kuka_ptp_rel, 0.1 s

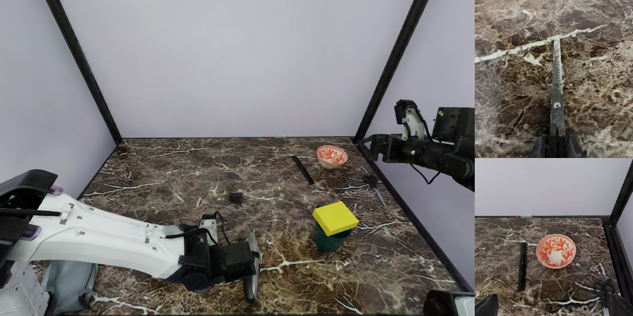R joints 0 65 48 -9 -10 0, 377 -391 235, 89 12 -44, 9 -99 -8, 91. L joints -78 110 66 -39 -34 -78, 166 75 19, 55 3 -83, 4 -100 -1, 18. Camera -88 1 581, 76 0 -65, 0 -100 -1

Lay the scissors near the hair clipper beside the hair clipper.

L: PTP_REL {A1 0.05, A2 0.18, A3 0.22, A4 -0.14, A5 0.03, A6 0.01}
L: GRIP(32.2)
